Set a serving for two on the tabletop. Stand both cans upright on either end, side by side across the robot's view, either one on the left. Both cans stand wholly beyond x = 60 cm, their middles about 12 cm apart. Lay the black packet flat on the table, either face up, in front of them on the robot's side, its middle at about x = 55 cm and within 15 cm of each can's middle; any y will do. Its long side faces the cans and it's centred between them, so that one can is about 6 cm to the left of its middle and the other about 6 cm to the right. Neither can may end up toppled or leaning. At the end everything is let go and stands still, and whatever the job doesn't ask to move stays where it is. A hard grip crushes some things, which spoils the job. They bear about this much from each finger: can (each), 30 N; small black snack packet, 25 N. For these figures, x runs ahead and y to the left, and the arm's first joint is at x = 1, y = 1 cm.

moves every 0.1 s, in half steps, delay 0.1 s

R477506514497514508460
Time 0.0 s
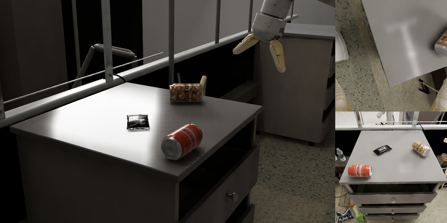C520 R568580559471596493565514425164e663537510

R454514530494526513460
R435524545491532517460
R419528555489536518476
R413532558487536518489
R410534559485534518500
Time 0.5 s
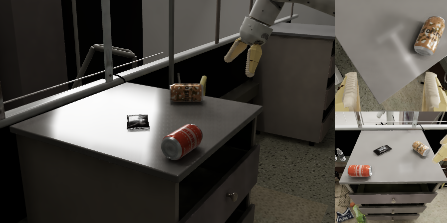C520 R553583570456590497539516409108e658539515

R412536560482534519500
R410538559482532519500
R417538554483530517500
R423536547483528517500
R443532535485522514500
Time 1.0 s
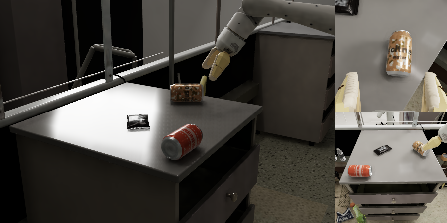C520 R530590586440580500507505400107e647544526

R459530523488516510500
R479518513493508505500
R495510503
hold
hold
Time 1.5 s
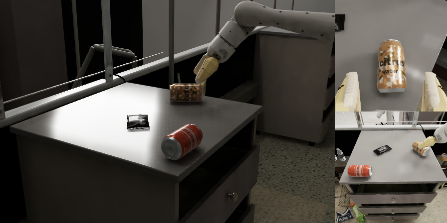C520 R524595590435576501497498400107e643546530

hold
R488524500
R478548500
R474564497
R472564495
R476552496
R482542497
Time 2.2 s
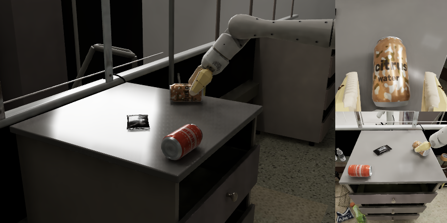C520 R519605591435576501496498400107e640548532

R491522496
R497510495
hold
hold
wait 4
R498500500500500500460
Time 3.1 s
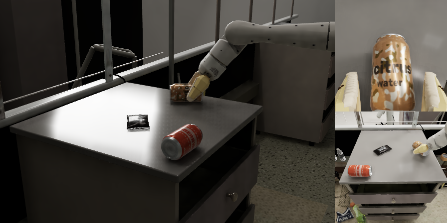C520 R517610590435576501497498400107e639549533

R498500500500500500460
R500500500500500500469
R500500502500500500488
R500500502500500500493
R500500500500500500494
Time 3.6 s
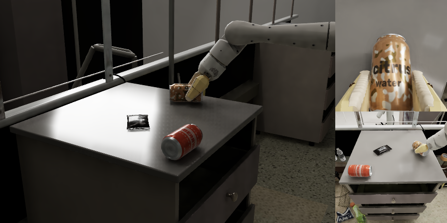C520 R516610590435576501497498400067e638549533

R501482496515492497494
R499466494530482493504
R495458483541474489500
R494462477548470484500
R491466470550468482500
R489470470548466482500
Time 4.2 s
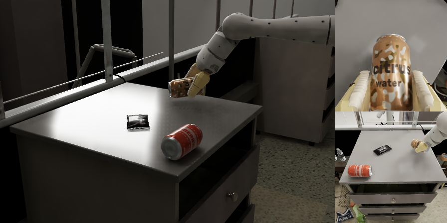C520 R516604587442580514519530407066e638545528

R489476468547466478500
R490480466545466477500
R488480463543466475500
R490482466543466473500
R486486463541466473500
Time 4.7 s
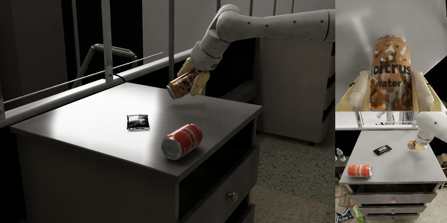C520 R515600581453582532551555434066e637541523

R490488466542466471500
R490490466540466469500
R490490466538468466500
R488492465539468464500
R488496465537468464500
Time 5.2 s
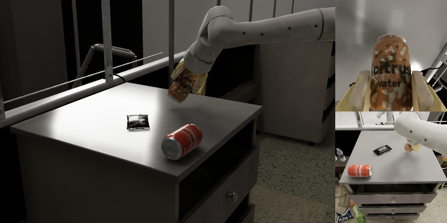C520 R514599573465578553584550481066e632540520

R488500467535470462500
R489500470534472459500
R489504470531472461500
R490510474529474462500
R493514483522482469500
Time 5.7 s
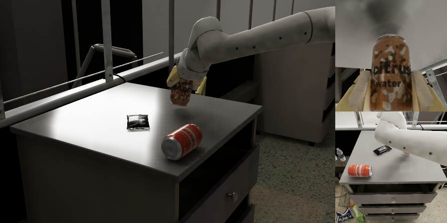C520 R513599566477569569597516517066e625540519

R492516486514488478500
R497516493508494489500
R499518496
R500514498
R500510500
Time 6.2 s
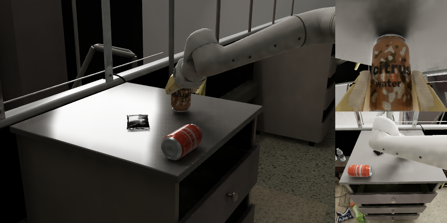C520 R512603564480565574597502525066e621540519

R500506500
hold
hold
hold
R502500502500500498540
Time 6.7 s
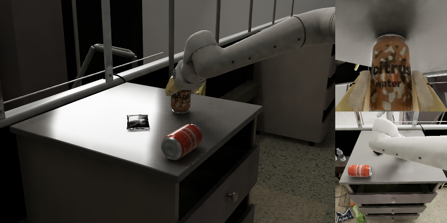C520 R512604564480565574597501525066e620540519

R502500502500500498540
R500468478494500499527
R500436453488502500507
R474422428478504500500
R450428414466506498500
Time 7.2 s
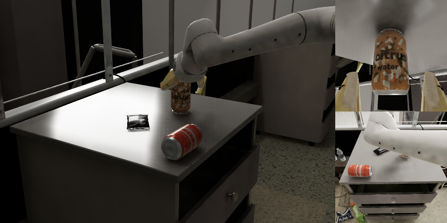C520 R513596558483570569597501523105e619540518

R424464415458508495500
R410494423454508494500
R402526432453508492500e372518457
R401538438455510490500
R408558445463508491500
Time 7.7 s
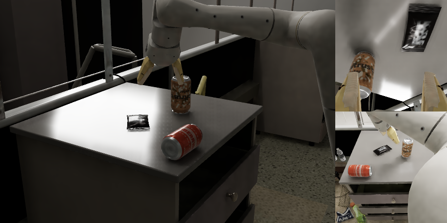C520 R494591539492593536599504512105e595544514

R420576461467508490500
R452576485475506492500
R474570497487504494500
R491538503494502497500e484506489
R498512502e493496484
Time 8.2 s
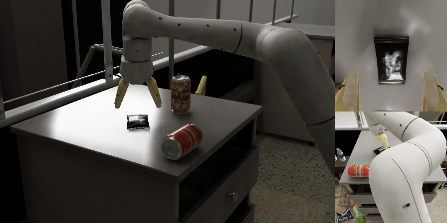C520 R480606532499599514600500506105e575553509

hold
R501496496
hold
hold
hold
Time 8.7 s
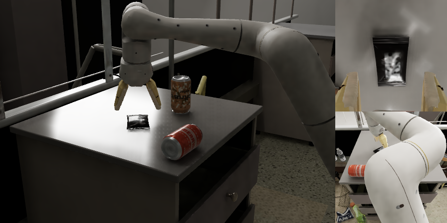C520 R480607532499599514600500506105e574553507

hold
R500526502
R501552504
R503552507
R503540507e501494492
R503522505e500494488
R502504498
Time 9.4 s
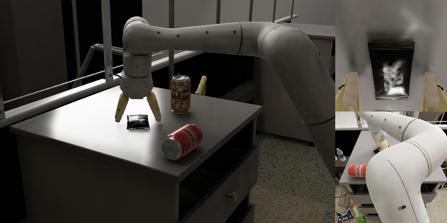C520 R480617533499599514600500506105e575552508

hold
hold
hold
R498500500500500500460
R498500500500500500460
R500500500500500500465
